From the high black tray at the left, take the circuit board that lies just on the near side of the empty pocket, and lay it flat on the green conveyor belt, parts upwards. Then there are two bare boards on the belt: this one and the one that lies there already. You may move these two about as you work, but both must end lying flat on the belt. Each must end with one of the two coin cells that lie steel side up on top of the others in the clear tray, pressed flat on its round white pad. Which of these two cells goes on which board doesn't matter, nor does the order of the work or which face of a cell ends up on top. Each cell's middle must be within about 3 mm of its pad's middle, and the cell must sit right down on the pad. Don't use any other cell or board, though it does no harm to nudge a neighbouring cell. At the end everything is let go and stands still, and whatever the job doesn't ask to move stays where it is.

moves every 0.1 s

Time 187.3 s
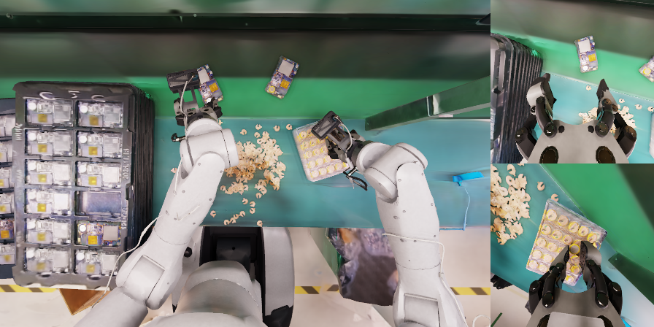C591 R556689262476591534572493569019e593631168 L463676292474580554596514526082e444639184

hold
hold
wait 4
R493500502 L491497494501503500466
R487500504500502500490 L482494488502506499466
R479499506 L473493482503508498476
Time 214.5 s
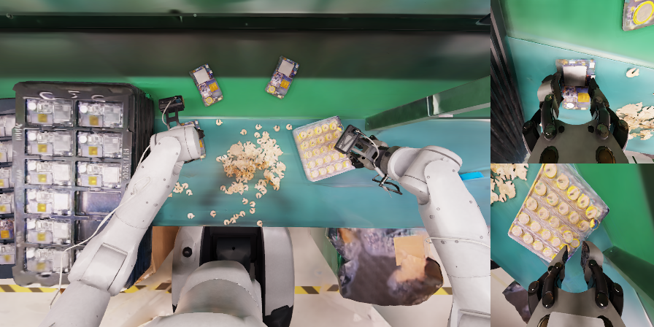C591 R571690255468591527556495583025e608609169 L451713274490598520597505522049e417640189

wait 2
L500494500
L500488500
L500474502505504499500
L500462503511509498500
L500475501508507499500
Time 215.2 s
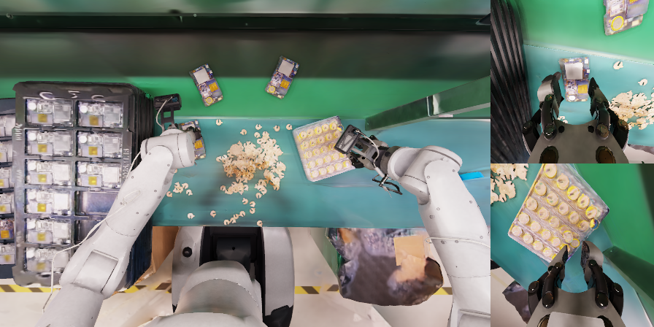C591 R571690255468591527556495583025e608609169 L451702275494596528599502516049e413641187

L500493498502502500500e499503493
Le504502496
hold
hold
hold
R499502501
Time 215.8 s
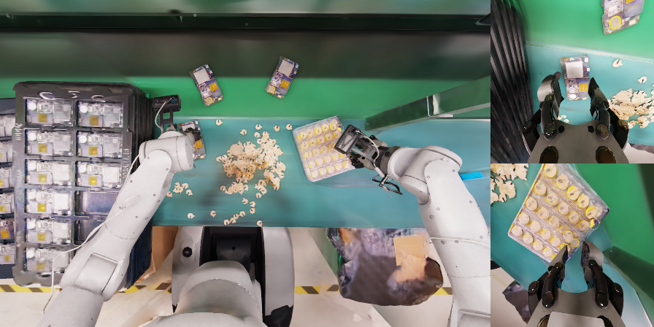C591 R571690255468591527556495583025e608609169 L451701274494596529599502515049e412641185

R499504502
R498504502
R498505501
R498506501
R498505500
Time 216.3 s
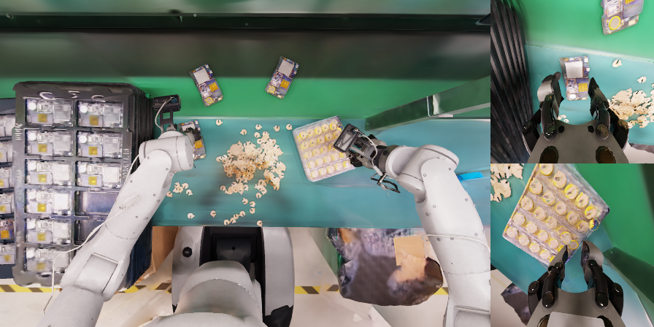C591 R571692256468591527556495583025e607611170 L451701274494596529599502515049e413641185

R498505500
R498506500
R498505499
R498503499e502496502
R499503499e502495502
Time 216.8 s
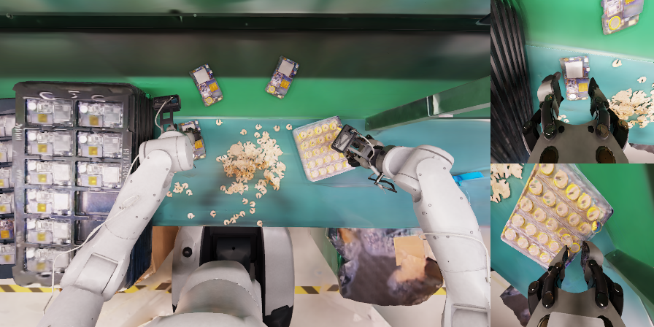C591 R570694256467590527556495583025e606611170 L451701274494596529599502515049e413641185

R501502500
R501501501
R500502500
R499502500
R499503499
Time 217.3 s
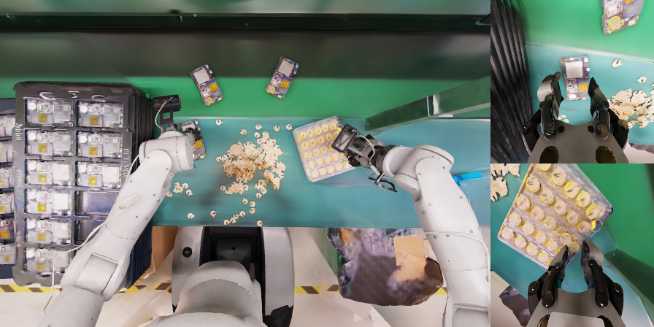C591 R571695256468591527556495583025e607611171 L451701274494596529599502515049e413641185

R499503499
R499503499
R498503499
R498504499
R500500500
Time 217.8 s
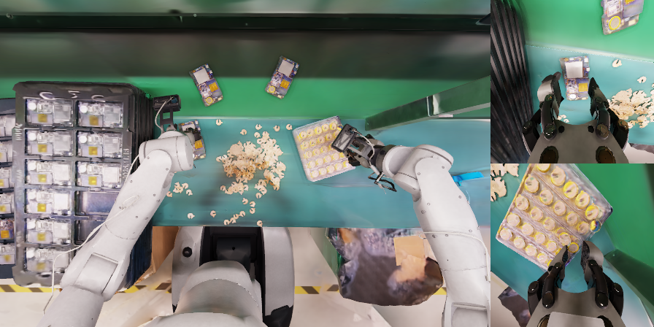C591 R571695257468590528556495583025e606611171 L451701274494596529599502515049e413641185

hold
hold
hold
R500501500
hold
R499501500500500500484
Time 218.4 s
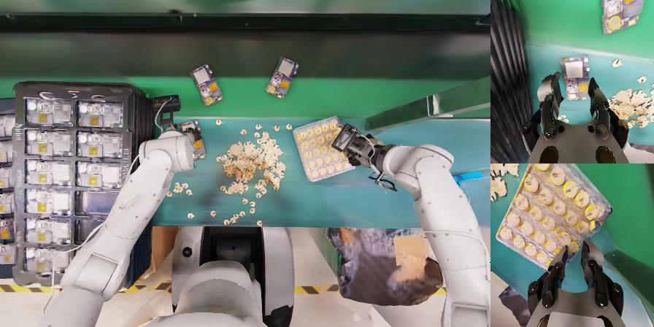C591 R571695257467591527556495583022e606611171 L451701274494596529599502515049e413641185

R499501500500500500484
R500501500500500500489
R500501500500500500491
R500501500500500500491
R500501500500500500491
R500496500
R500492500
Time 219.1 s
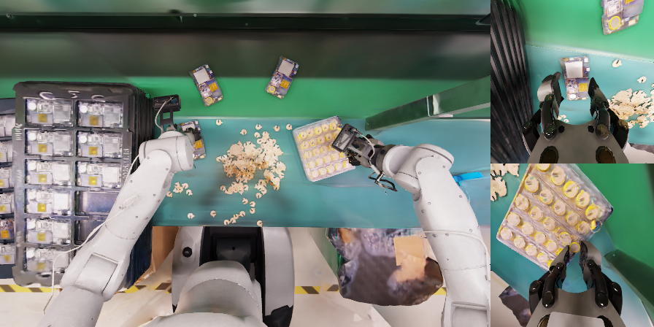C591 R571695256467591527556495583018e606611171 L451701274494596529599502515049e413641185

R500485500
R500479501
R501485502
R501493503
R500498501
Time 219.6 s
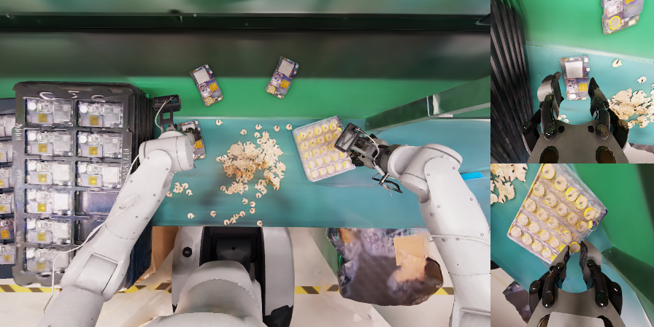C591 R571690256468591527556495583018e608608170 L451701274494596529599502515049e412641185

R500498501
R500498501
R500498501
R500498501
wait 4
R488500499500503500490 L498494500502502499500
R477500498500505500490 L497488500504503499500
R466501494499506500490 L494483500506504500500
R462502493499507500490 L493480499507504500500
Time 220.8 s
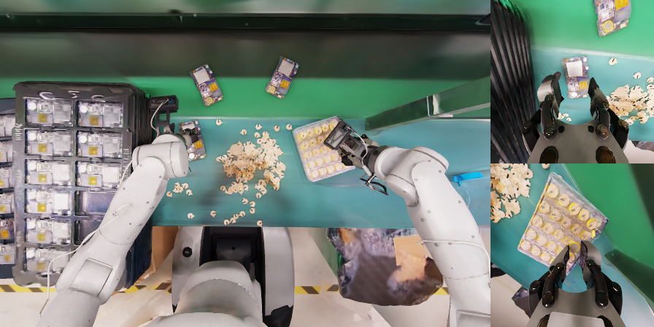C591 R562688257471591531563494577018e607610170 L451696274496594535599500510049e409642183

R463502493499506500490 L494482499506504500500
R464502493499506500490 L494483499506504500500
R462502494499507500490 L494481500506505500500
R463502493499506501490 L494482499506504500500
R462501493499506501490 L493482500506504499500
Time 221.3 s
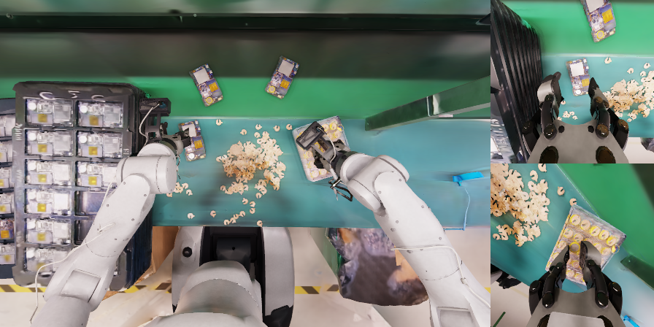C591 R547688255476591533572494569018e604615171 L449687274499590543600499503049e403642179

R462502494499507500490e482526504 L493481499506505499500
R462501494499506501490e481526504 L493482499506504499500
R461501494499507501490 L493482498506504499500
R461501495499507500490 L490482497506505499500e476492494
R460500495499506501490 L490483498505504500500e475491496
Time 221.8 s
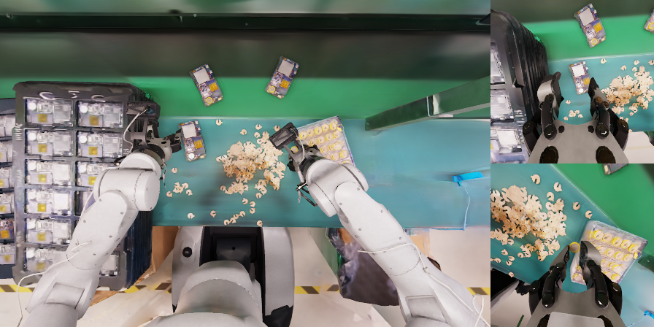C591 R528689253483592535582494557018e594627175 L445676273506585553600497494049e394640174

R461499496499506501490 L488484497505504500500
R460499495499507501490 L489483496505504499500
R462499495499506501490 L486485496504503500500
R461500495499506501490 L486486496504504500500e477489492
R461501496499507501490 L484486495504504500500e474486490
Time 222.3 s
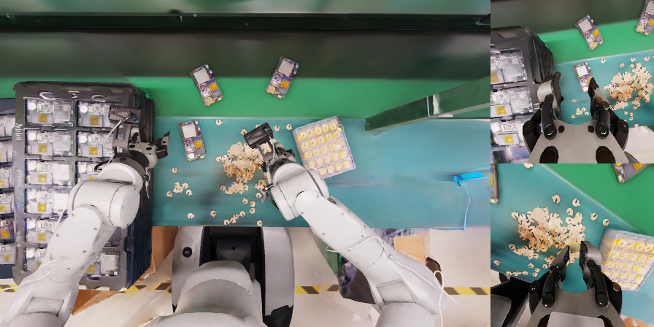C591 R511688252488592537589494545018e582635180 L440668271511580559599497486049e385636169

R463502495499506501490 L483488495503503500500
R463503495499505500490e477507518 L483489495503503500500
R461505495499506500490e475505520 L481490494503503500500
R465504497500505500490 L482491494502502500500
R464505496499505500490 L482492494501502500500
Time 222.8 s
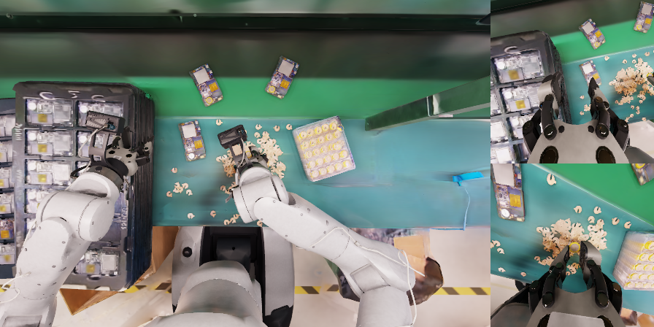C591 R494690251492592537594494535018e570640187 L432663268514578561598497481049e376631163

R463507495499506500490 L481492493502503500500e481485486
R464506495499505500490 L481493494e482485486
R464507495499504500490 L480495493501502501500
R463508496499505500490 L480494493
R465509494498505500490 L480495493501501501500
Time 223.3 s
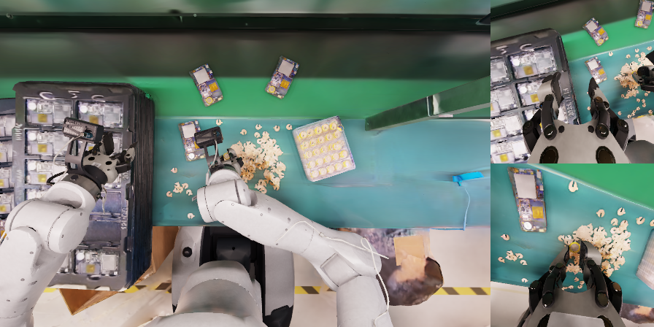C591 R477693250496593537597494524018e553643191 L423659265517576562597498477049e369624155

R465509495499504500490 L481495493501502501500
R464510495499505500490e457508490 L480495492
R466510495499504500490e456508484 L481495493501501500500
R465511490497504501490 L482495494501502500500
R469510492498504501490 L483496494
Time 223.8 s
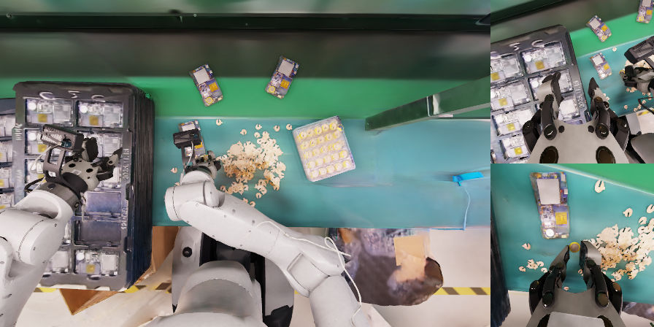C591 R461697249499593537599495516018e536645188 L415657261519576563596498473049e366619147

R473508495499504501490e465501485 L485496495501501501500
R479507495499503500490e467501481 L489497496
R484507492497502501490 L492498497
R487505494498501500490 L494498498
R489504497499502500490e481499488 L495498498500501500500
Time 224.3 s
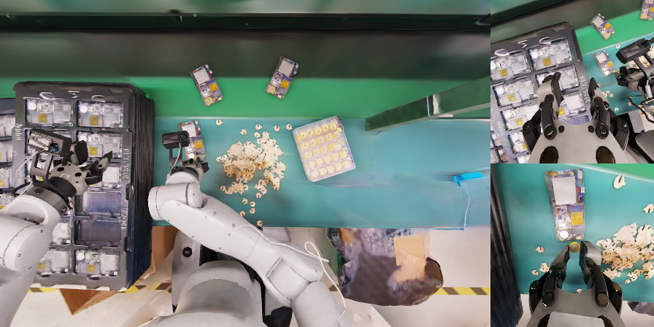C591 R453700249501593536599494512018e524644184 L410655259519575563596499472049e365617143

R490503497e480499486 L495498499
R490505493 L495499499e503502495
R492504495 L496499499e503503495
R493503497499501500490 L496500499
R494503498e486497491 L496499499501501500500
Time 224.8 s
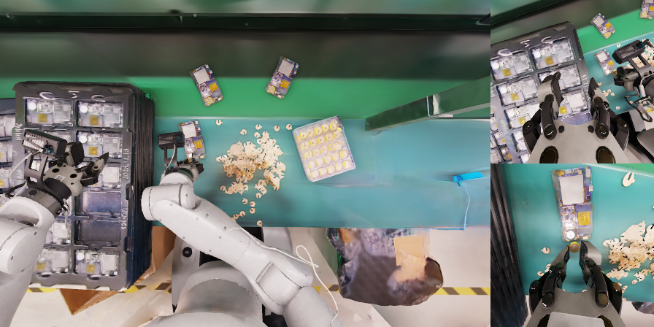C591 R450701248501593536599495511018e518644180 L409654259520575563596500471049e366617141

R494502498e486497490 L497500499
R493504494499501500490 L497500499
R496503496
R498502497
R499501498
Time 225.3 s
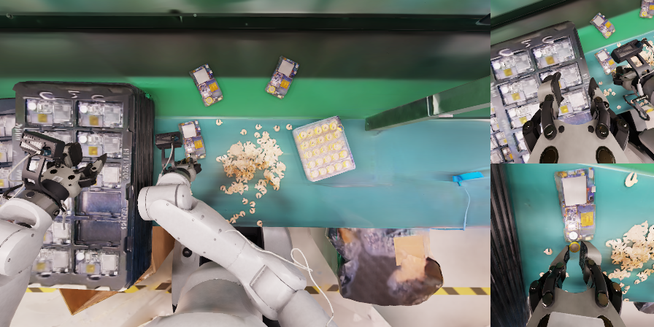C591 R448701248502593536599495510018e515643178 L408654258520575563595500470049e366617140

R499501498
R500501498
R500501498
R499501498
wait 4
R500502502
R500503504
R501503506
R500502507
R500502507
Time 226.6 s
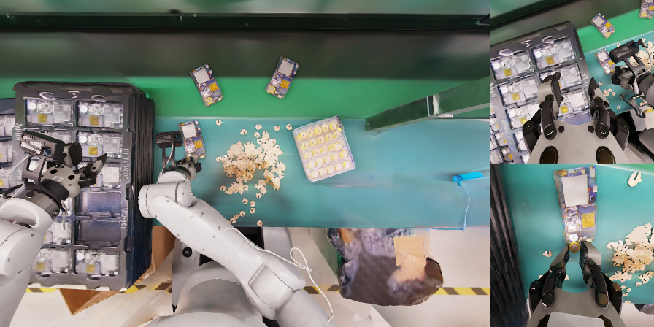C591 R448703248502593535599494510018e514643179 L408654259520575563595500470049e366617140

R500502507
R500503507
R500502505e500498505 Le500500501
R500502504
R501502505
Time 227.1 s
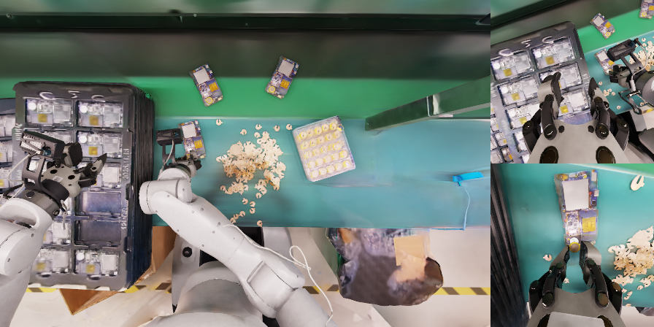C591 R448705250502594535599495510018e514642180 L408654259520575563595500470049e366617140

R501504504
R501505503
R500505502
R500503501
R500502501
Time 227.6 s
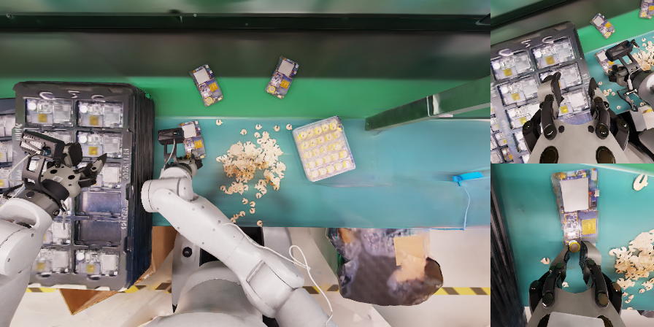C591 R448707251502593536599494509018e513642180 L408654259520575563595500470049e366617140

R500502501
R500502500
R500502500
R501503500
R501503500
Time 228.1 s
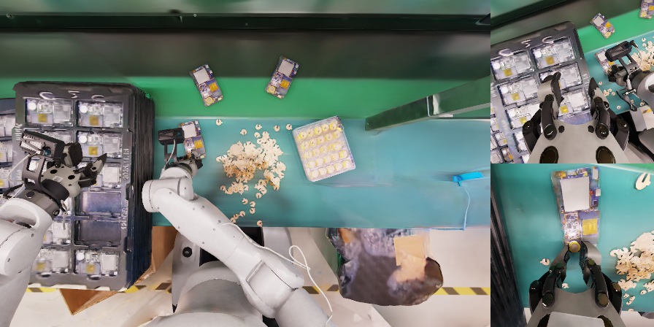C591 R448708251502593536599495510018e513642180 L408654259520575563595500470049e366617140

R501503500
R501503500
R501503499
R502503499
R502504499
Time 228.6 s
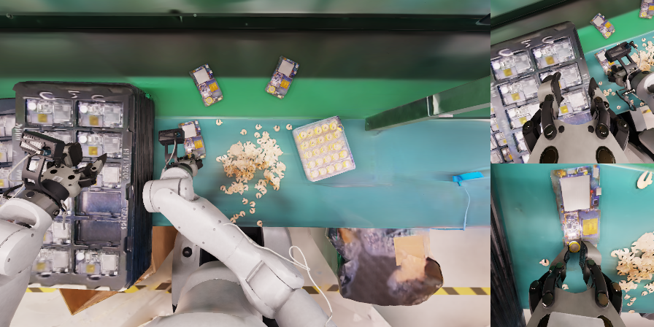C591 R448708251501593536599495510018e513642180 L408654259520575563595500470049e366617140

R502504499
R502504499
R502505499
R502505499
R501503500
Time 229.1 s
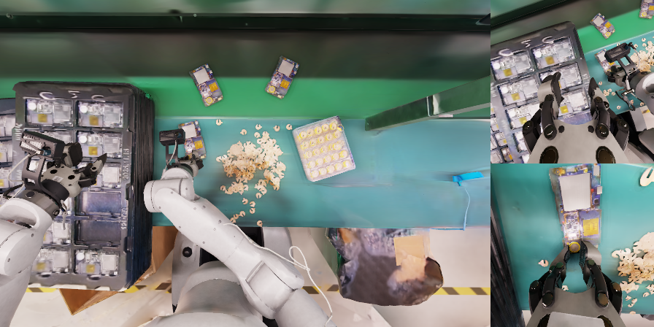C591 R448709250502593536599495510018e513642180 L408654259520575563595500470049e366617140

R500500500
hold
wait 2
R500500500500500500514
R500500500500500500506
hold
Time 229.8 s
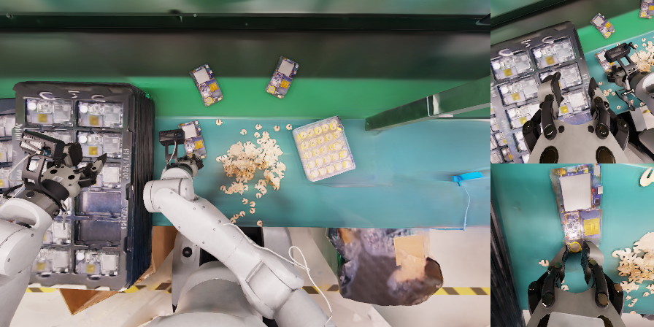C591 R448709250502593536599495509025e513642180 L408654259520575563595500470049e366617140

hold
hold
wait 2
R501498500
R501496500
R500494500
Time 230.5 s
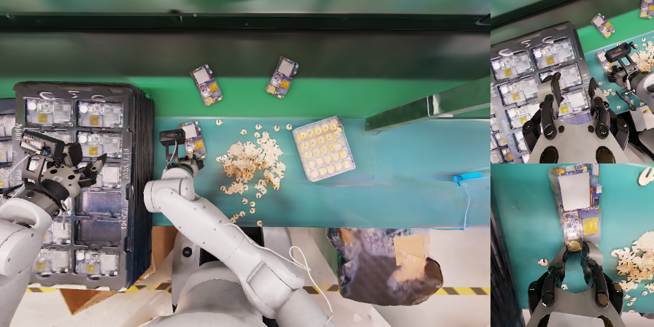C591 R448709250502593535599494510024e514642180 L408654259520575563595500470049e366617140

R498492500499500500500
R498494500
R498495502501500501476
R497496502501500501476
R498498501500500500487
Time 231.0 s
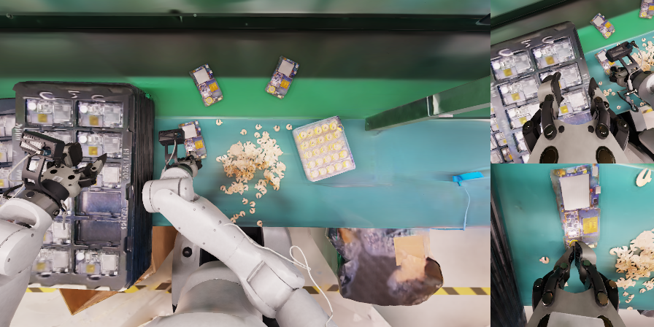C591 R448708250502594535599494510000e514642180 L408654259520575563595500470049e366617140

R499498500
R498498501
R498498501
R499500501
R500503500
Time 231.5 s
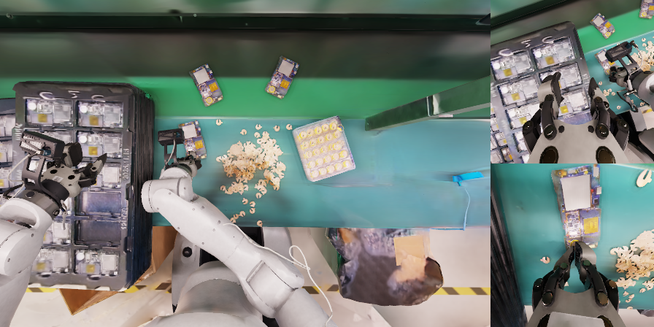C591 R448707250502594535599494510000e513642180 L408654259520575563595500470049e366617140

R500503500
R500503500
R501503499
R501503499
R501503499
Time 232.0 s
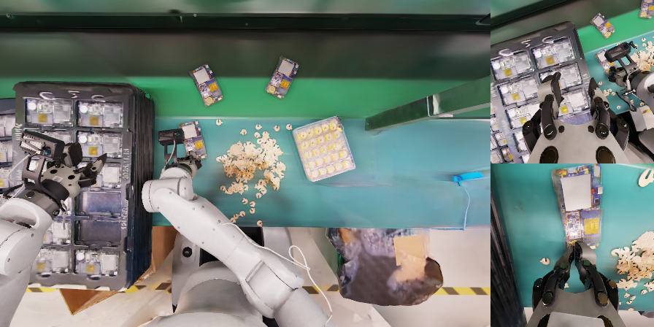C591 R448708250502594535599495510000e513641180 L408654259520575563595500470049e366617140

R501504498
R502504498
R502504498
R502504498
R502505498
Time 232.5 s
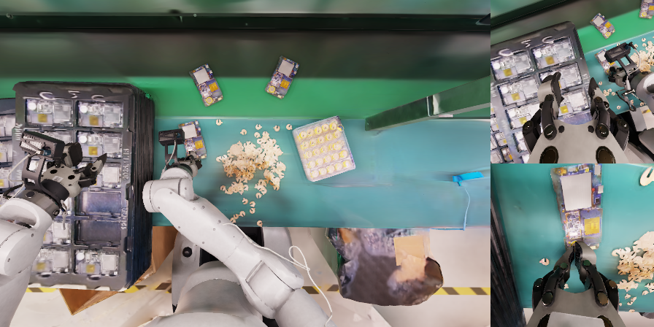C591 R448709250502594535599495510000e513642180 L408654259520575563595499470049e366617140

R502505498
R503506498
R500500500500500500500
hold
R501500499
hold
R501494500
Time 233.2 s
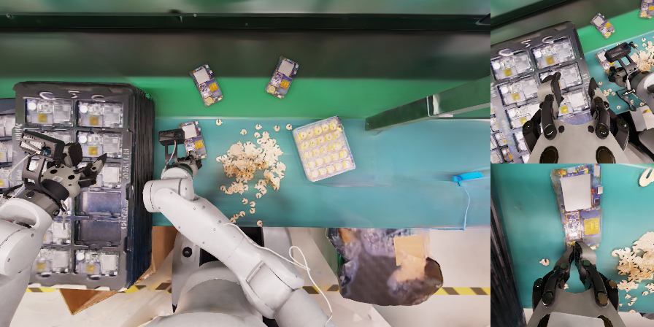C591 R448708250501594535599495510000e513642180 L408654259520575563595499470049e366617140

R501487500
R501488510501498501540
R502493517502497502540
R505497517501498501540
R504498514500499501540
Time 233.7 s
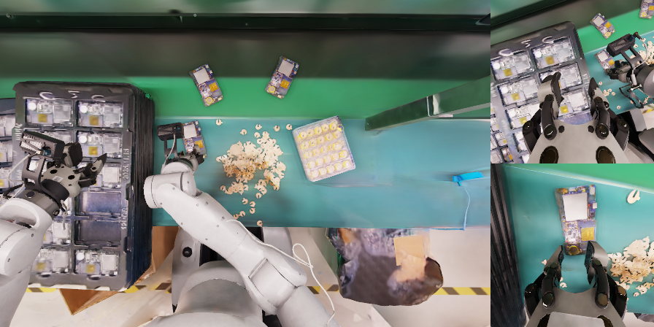C591 R448704255498593536599497513048e515641182 L408654259520575563595499470049e366617140

R503499509500499500536
R503501507501499500523
R503502506501499500508
R503502507
R503501507500499501500
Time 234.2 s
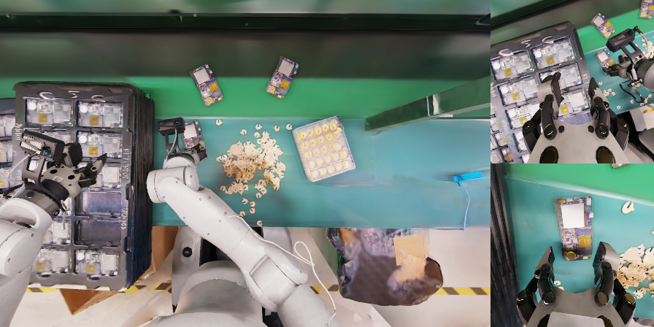C591 R449704258497593537599498515077e515641184 L408654259520575563595499470049e366617140

R502501507e506499509
R503501507e506499510
R504500506
R502501502
hold
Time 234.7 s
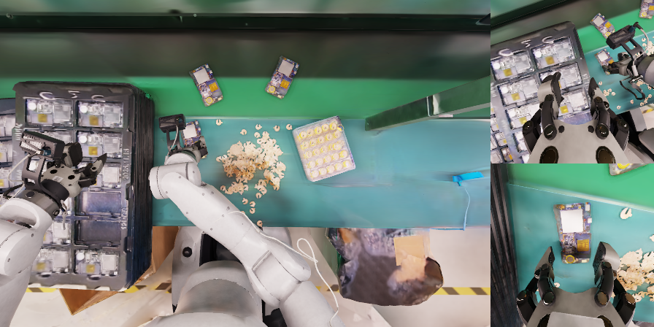C591 R449704260496593537599499515077e517640186 L408654259520575563595499470049e366617140

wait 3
R500503501500499500500
R500505502500498500500
R501506502
R501506502499499499500
R500506501
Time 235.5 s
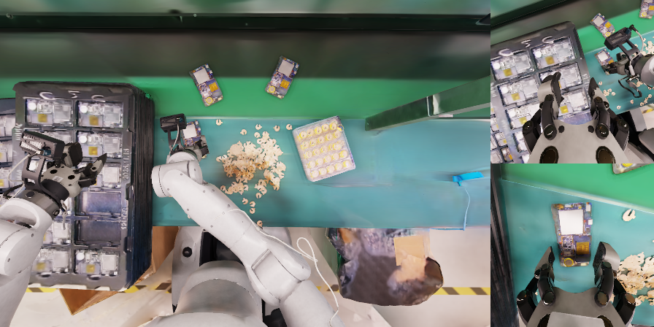C591 R450707261496593537598498517077e516640187 L408654259520575563595499470049e366617140

R499505501
R500506500e504499505
R500506500e505500505
R503506502
R502505501
